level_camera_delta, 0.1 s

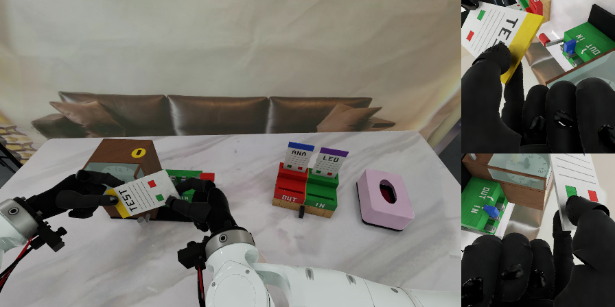R -119 359 257, -91 -32 27, -11 -43 -89, 1, tips 7 -152 175, 10 -156 167, -8 -135 90, 7 -131 85, 13 -128 73. L -229 369 264, 99 -7 -9, 11 42 90, 1, tips -12 153 174, -15 157 163, -19 137 89, -7 134 78, 6 123 69. Camera 617, -1 70 71, 100 1 0

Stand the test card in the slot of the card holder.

R500500500500500500499t500500500i500500500 L500501500500500499499r500500500
